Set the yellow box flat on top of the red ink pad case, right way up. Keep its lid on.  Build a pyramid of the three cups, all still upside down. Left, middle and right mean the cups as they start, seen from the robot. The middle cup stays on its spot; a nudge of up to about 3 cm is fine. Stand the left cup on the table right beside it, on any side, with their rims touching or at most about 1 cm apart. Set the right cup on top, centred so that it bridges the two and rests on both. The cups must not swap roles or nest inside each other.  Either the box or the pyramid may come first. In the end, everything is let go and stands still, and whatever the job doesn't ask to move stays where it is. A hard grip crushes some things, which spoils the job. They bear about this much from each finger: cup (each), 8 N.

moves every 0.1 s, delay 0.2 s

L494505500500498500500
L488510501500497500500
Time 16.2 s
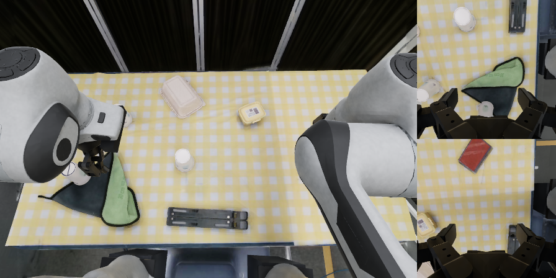C568 R566644293501600499495499400085e560560176 L440647298500600497494497400085e435560182

L471524502501491500500
L460534503501485500500
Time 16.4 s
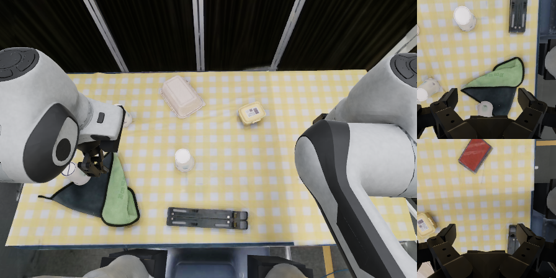C568 R566644293501600499495499400085e560560176 L438648298500600497496497400085e435560182

L449543503501478500500
L448543504501475500500
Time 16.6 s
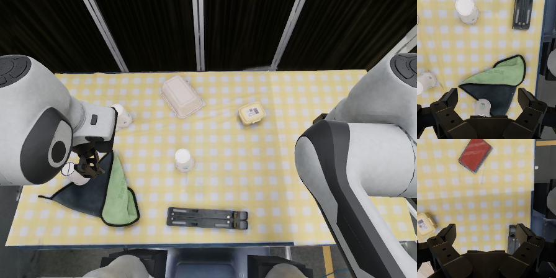C568 R566644293501600499495499400085e560560176 L429655298501600497508497400085e436559184

L448543505501473501500
L448543504501472501500
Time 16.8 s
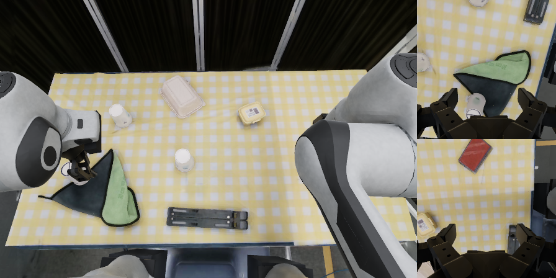C568 R566644293501600499495499400085e560560176 L421662298501600498522498403085e437557188

L449543504501474501500
L449542504501476501500
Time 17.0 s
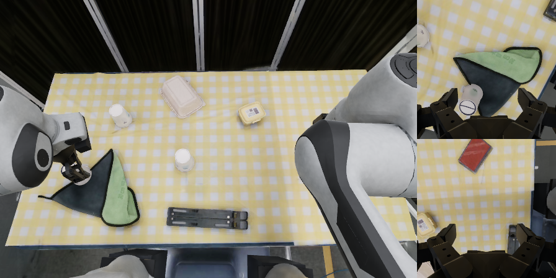C568 R566644293501600499495499400085e560560176 L410671298501600499542498409085e438555196

L458535504500483501500
L466528505500488501500
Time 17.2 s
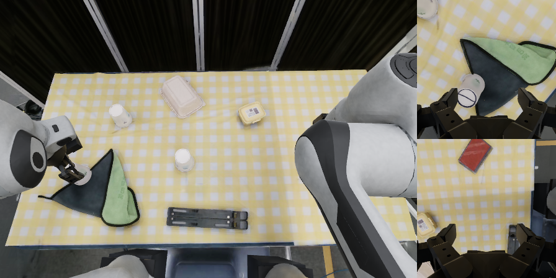C568 R566644293501600499495499400085e560560176 L400680298501600500559499419085e436553206

L479516504500493501500
L486510502501497500500
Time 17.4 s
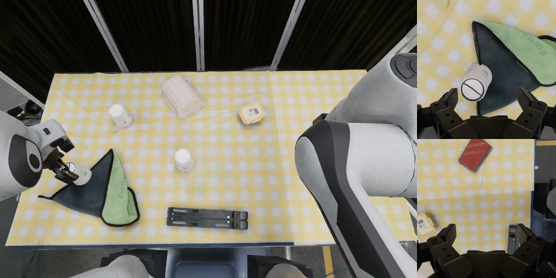C568 R566644293501600499495499400085e560560176 L391687299501600500568499427085e433552216

L495504501
L498501501
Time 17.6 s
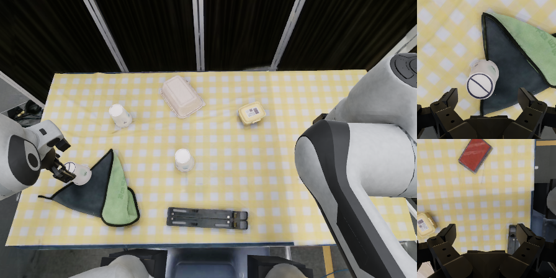C568 R566644293501600499495499400085e560560176 L387690299500600500571500430085e431552221

hold
hold
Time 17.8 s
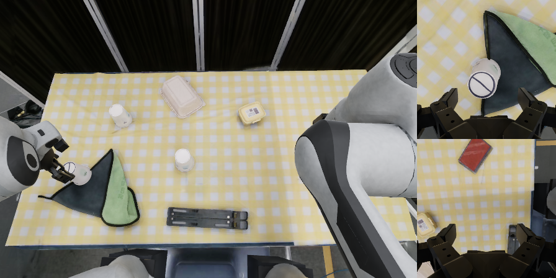C568 R566644293501600499495499400085e560560176 L386690299500600500571500430085e430553221

L498506502
L497511503
L495523505
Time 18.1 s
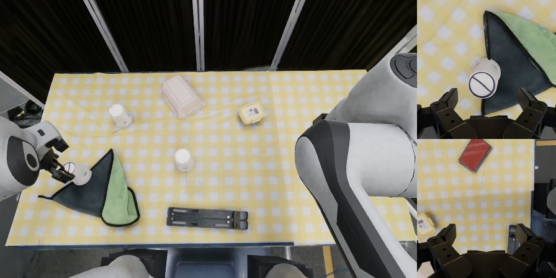C568 R566644293501600499495499400085e560560176 L386690299500600500571500430085e430553222

L495530505
L497529504
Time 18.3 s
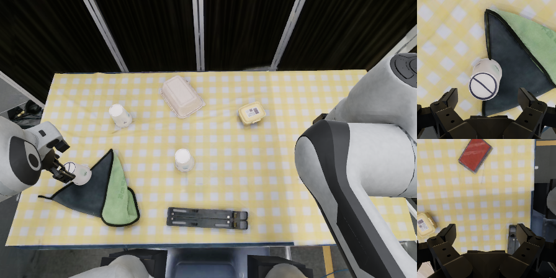C568 R566644293501600499495499400085e560560176 L385693300500600500571500430085e429553225

L499523502
L500513502500500500472
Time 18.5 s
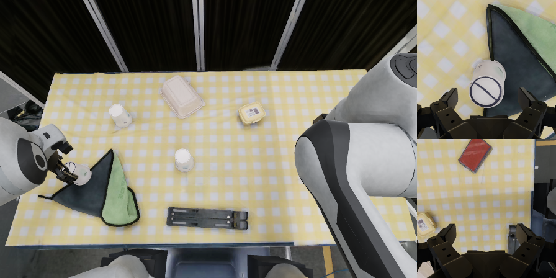C568 R566644293501600499495499400085e560560176 L385701301500600500571500430085e426555233

L499509501500500500472
L499505501500500500477
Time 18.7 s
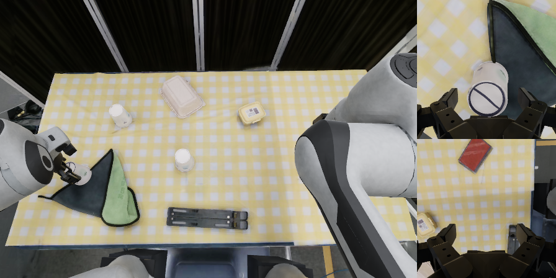C568 R566644293501600499495499400085e560560176 L385704301500600500571500430083e425555236

L500502501500500500486
L500500501500500500495
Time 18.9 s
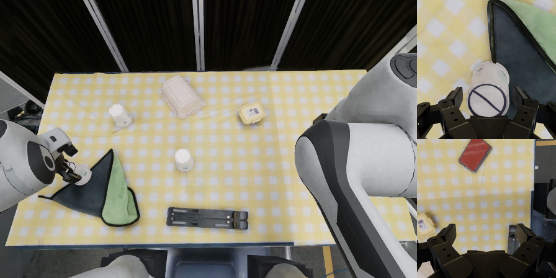C568 R566644293501600499495499400085e560560176 L384705301500600500571500430067e425556238

hold
hold
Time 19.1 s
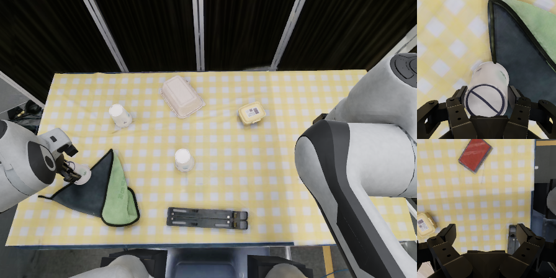C568 R566644293501600499495499400085e560560176 L384705301500600500571500430058e425556238

hold
hold
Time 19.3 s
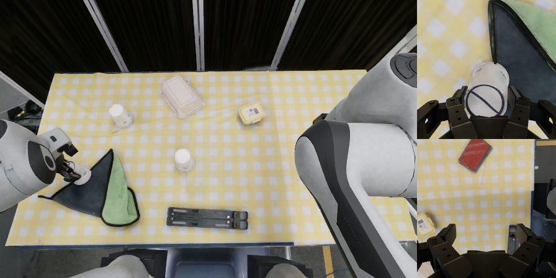C568 R566644293501600499495499400085e560560176 L384705301500600500571500430057e425556238

L500505500
L500509500
L500510500
L500510500
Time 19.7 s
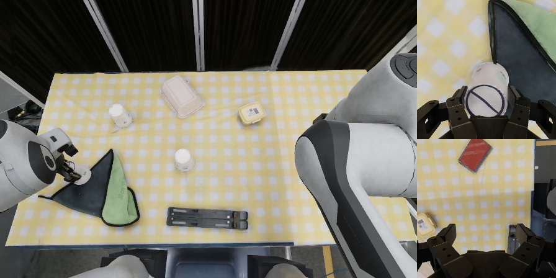C568 R566644293501600499495499400085e560560176 L384706301500600500571500430057e424556239

L500508500
L499508500
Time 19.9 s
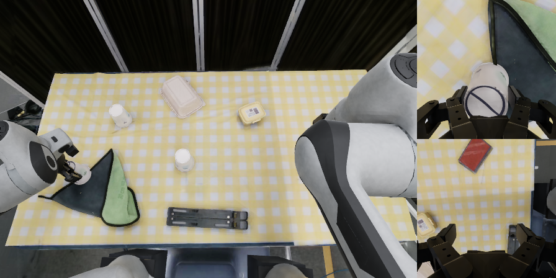C568 R566644293501600499495499400085e560560176 L384707301501600500571500430058e424557240

L499500500
L499494500
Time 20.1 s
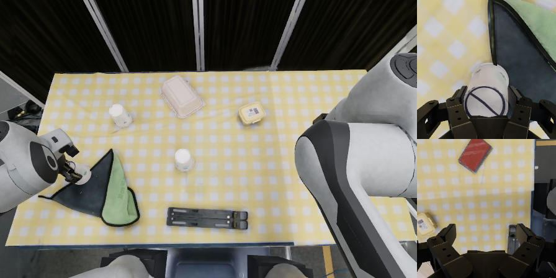C568 R566644293501600499495499400085e560560176 L385707301501600500571499430058e424557240

L499481500
L500469499
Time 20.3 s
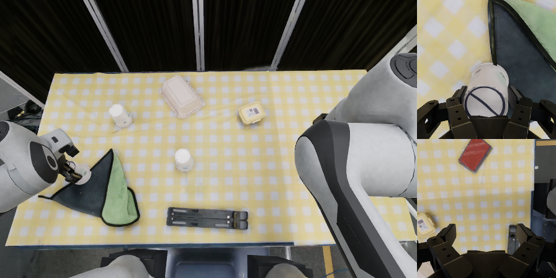C568 R566644293501600499495499400085e560560176 L385707301501600500571500430058e424556240

L500472498
L501483498
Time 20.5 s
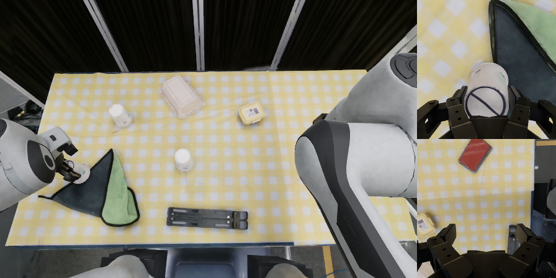C568 R566644293501600499495499400085e560560176 L384701302500600500571500430057e426555234

L500498498
hold
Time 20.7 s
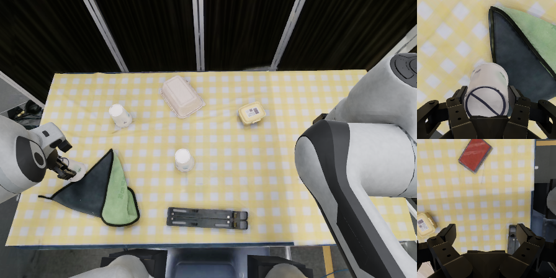C568 R566644293501600499495499400085e560560176 L384697301500600500571500430057e427554230

hold
hold
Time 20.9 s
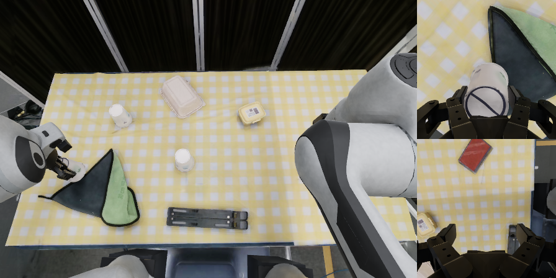C568 R566644293501600499495499400085e560560176 L384697301500600500571500430057e427554230

L505500504500497500500
L510501509500495500500
L524503522500487500500
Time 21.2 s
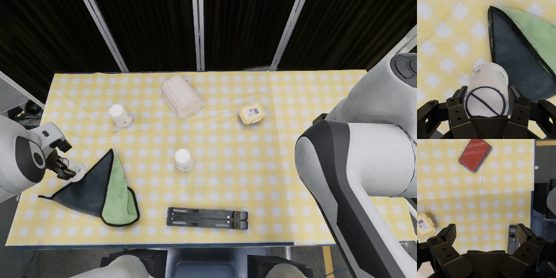C568 R566644293501600499495499400085e560560176 L385697301500600500572500431057e427554230

L533505532500479500500
L539506539500472500500
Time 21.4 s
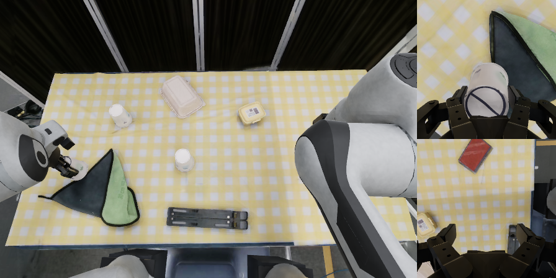C568 R566644293501600499495499400085e560560176 L387697303500600500576500435057e428554231

L539506540500467500500
L538505539500467500500
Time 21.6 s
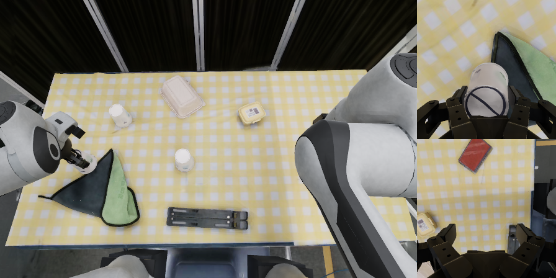C568 R566644293501600499495499400085e560560176 L397698313500600500589500455057e429555236

L539505538500468501500
L533504532500476500500
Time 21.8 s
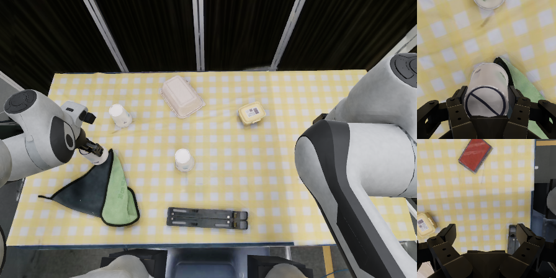C568 R566644293501600499495499400085e560560176 L403699319500600500596500473057e430556240

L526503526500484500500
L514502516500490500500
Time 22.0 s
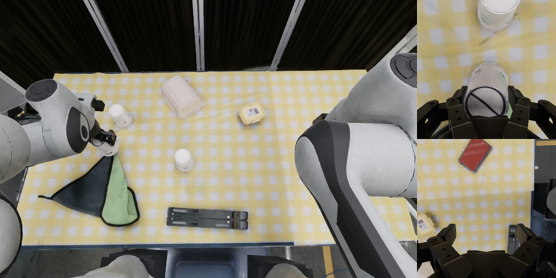C568 R566644293501600499495499400085e560560176 L413700328500600500600500498057e431558246

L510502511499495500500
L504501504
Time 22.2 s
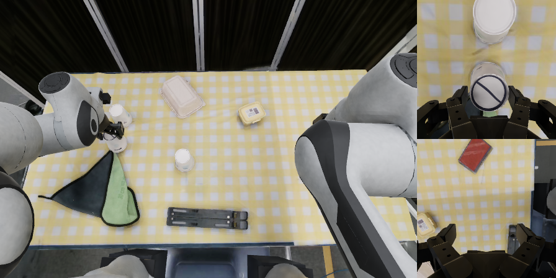C568 R566644293501600499495499400085e560560176 L416701331500600501600500505057e432559248

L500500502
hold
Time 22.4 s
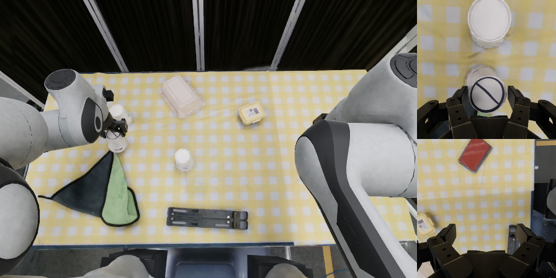C568 R566644293501600499495499400085e560560176 L418701333500600500600500508057e432559250

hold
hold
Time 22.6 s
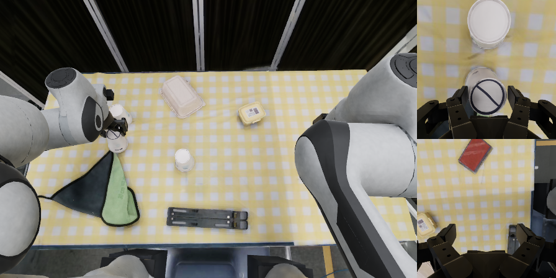C568 R566644293501600499495499400085e560560176 L418701333500600500600500508057e432559250

L499503498496500505500
L499505497491500510500
L500508500491500511500
L500508503493500509500
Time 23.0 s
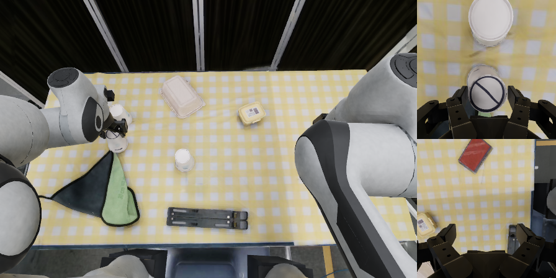C568 R566644293501600499495499400085e560560176 L417702332496600496600504508057e433560251

L496509499497500504500
L497507499
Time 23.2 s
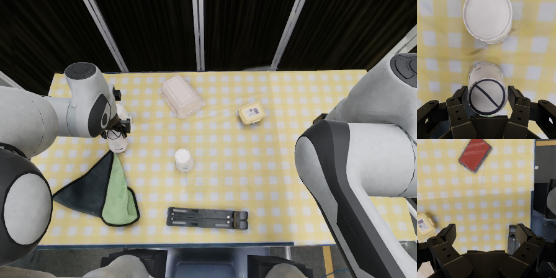C568 R566644293501600499495499400085e560560176 L418704332487599488599514507057e434561254

L499503501
L500502500
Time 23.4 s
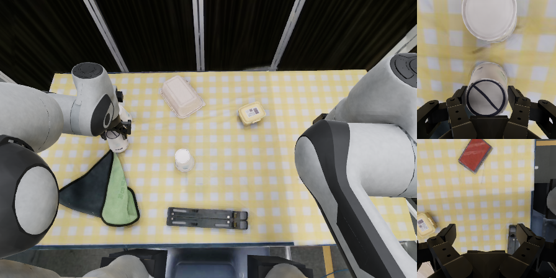C568 R566644293501600499495499400085e560560176 L417705332486598487599515507057e434562256

hold
hold
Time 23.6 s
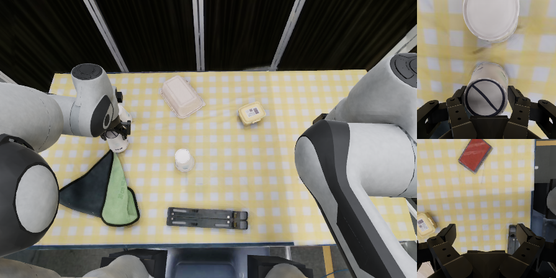C568 R566644293501600499495499400085e560560176 L417705331486598487599515507057e434562256

hold
hold
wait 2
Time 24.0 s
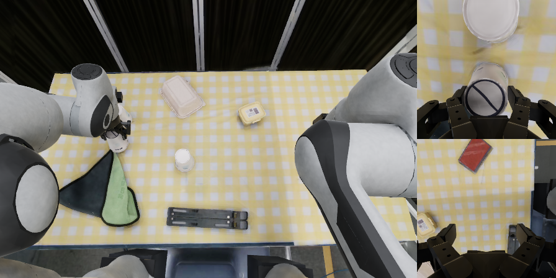C568 R566644293501600499495499400085e560560176 L417705331486598488599515507057e434562256

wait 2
L500501501498499496500
L499501502496499491500
L498503502496499493500
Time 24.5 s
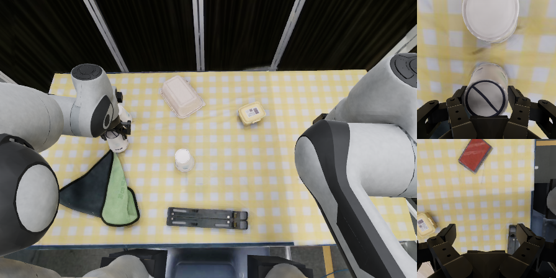C568 R566644293501600499495499400085e560560176 L417706331487598487599514507057e434562256

L499505501
L503506499
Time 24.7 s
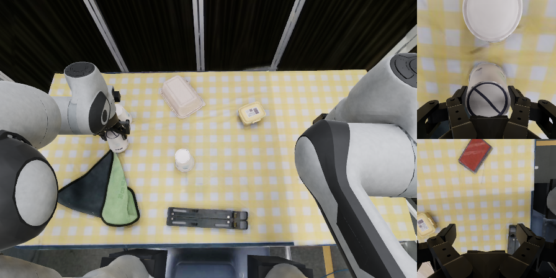C568 R566644293501600499495499400085e560560176 L415706332495599484599507508057e433563257

L502507499
L500506500
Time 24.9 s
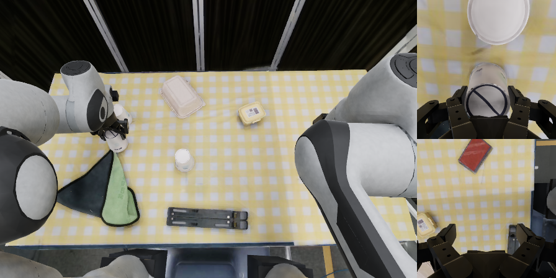C568 R566644293501600499495499400085e560560176 L416707332494598484599507508057e433564258

L501505500
L501500500
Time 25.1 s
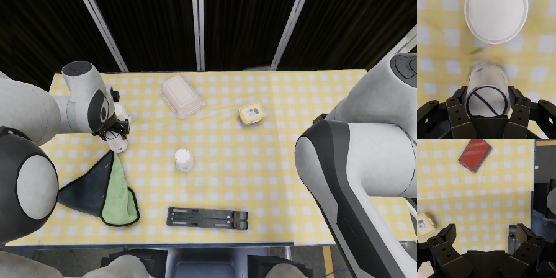C568 R566644293501600499495499400085e560560176 L416707332494598484599507508057e433564258

L501496500
L501490501507500498500
L501485501513500495500
L501485497512500495500
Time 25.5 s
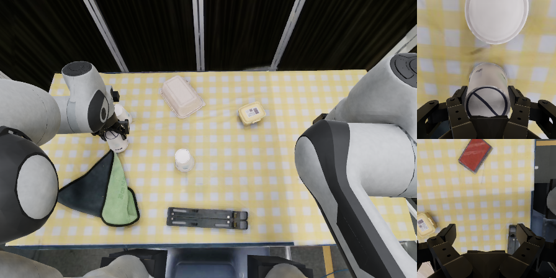C568 R566644293501600499495499400085e560560176 L416707332495599485599507508057e433563257

L500490495508500497500
L503496501504501499500
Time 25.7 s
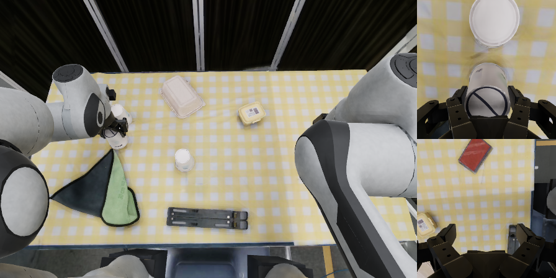C568 R566644293501600499495499400085e560560176 L416703332498600495600502509057e432561253

L503499501
hold
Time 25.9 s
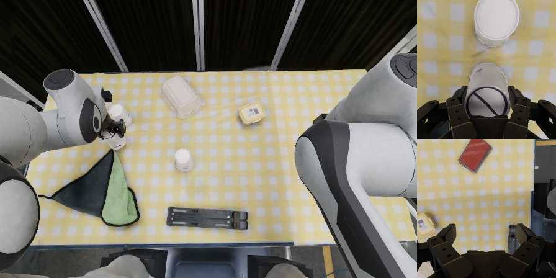C568 R566644293501600499495499400085e560560176 L416702332499600500600501508057e432559250

hold
hold
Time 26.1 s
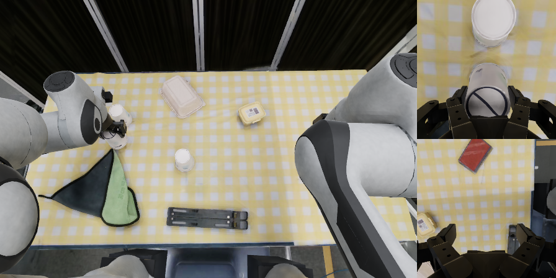C568 R566644293501600499495499400085e560560176 L416702332500600500600500508057e432559250

hold
L501502503
L501504506
L503510511
L503514514
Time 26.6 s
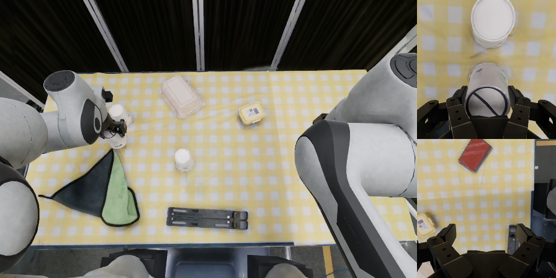C568 R566644293501600499495499400085e560560176 L417702333500600500600500508057e432559250

L503513512
L502510507
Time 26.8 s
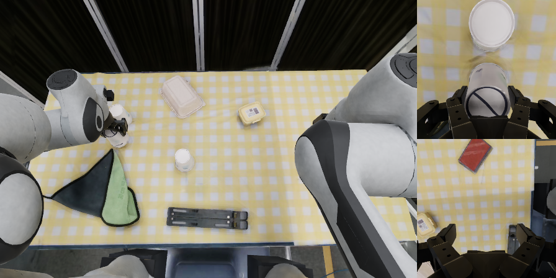C568 R566644293501600499495499400085e560560176 L417705336500600500600500508057e432561254

L501506503
L500505501
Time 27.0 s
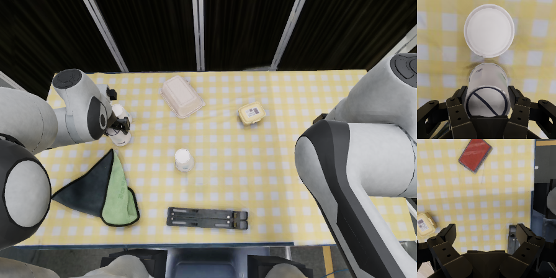C568 R566644293501600499495499400085e560560176 L417707337500600500600500508057e432563257

L500504501
L500502501
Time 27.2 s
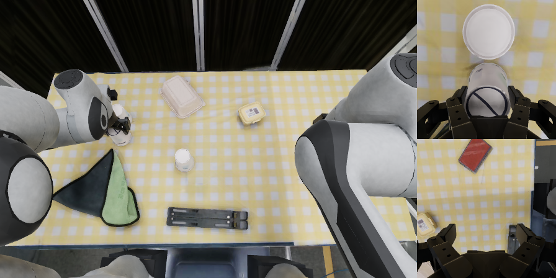C568 R566644293501600499495499400085e560560176 L417708337500600500600500508057e432563257

L500501501500500500528
L501501501500500500528
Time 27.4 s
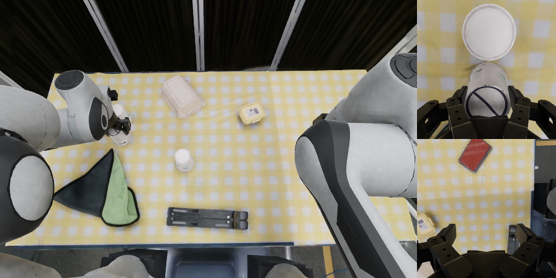C568 R566644293501600499495499400085e560560176 L417708337500600500600500508057e432563258

L500501501500500500524
L500501500500500500515
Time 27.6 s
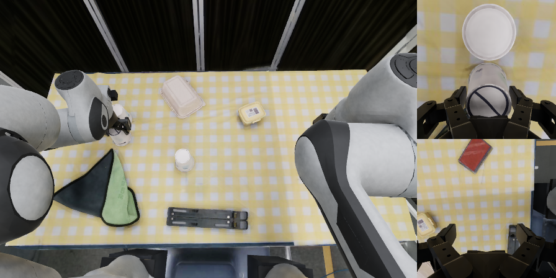C568 R566644293501600499495499400085e560560176 L417708337500600500600500508070e432563258

L500501500500500500506
hold
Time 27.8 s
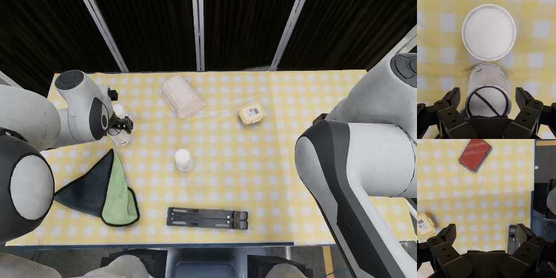C568 R566644293501600499495499400085e560560176 L418708337500600500600500508082e432563258

hold
hold
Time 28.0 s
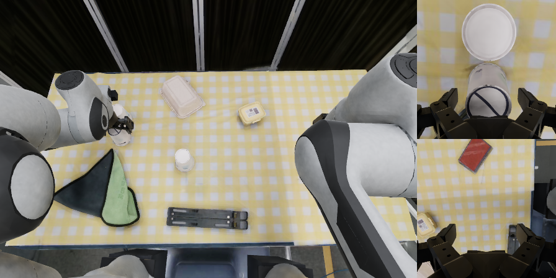C568 R566644293501600499495499400085e560560176 L418709337500600500600500508085e432564258

L500491500
L500483500
L503467498
L505457496499501500500
